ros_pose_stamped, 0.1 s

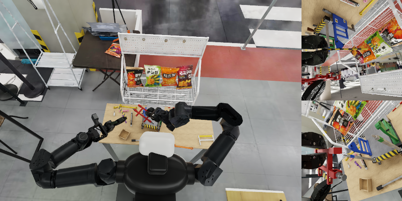R 425 49 355, 53 49 -70, -78 60 -17, 9. L 400 208 281, 63 -70 -34, 7 -38 92, 3. Camera -125 42 1408, 52 -1 -85, 2 -100 3
right_pose: {position: {x: 0.4254, y: 0.0490, z: 0.3553}, orientation: {x: -0.436, y: 0.812, z: 0.098, w: 0.377}}
right_gripper: {position: 0.0090}
left_pose: {position: {x: 0.4000, y: 0.2083, z: 0.2811}, orientation: {x: 0.790, y: 0.214, z: 0.259, w: 0.513}}
left_gripper: {position: 0.0034}

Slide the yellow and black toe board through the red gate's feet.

right_pose: {position: {x: 0.4253, y: 0.0490, z: 0.3553}, orientation: {x: -0.436, y: 0.812, z: 0.098, w: 0.376}}
right_gripper: {position: 0.0000}
left_pose: {position: {x: 0.4015, y: 0.1946, z: 0.2974}, orientation: {x: 0.741, y: 0.235, z: 0.282, w: 0.562}}
left_gripper: {position: 0.0000}
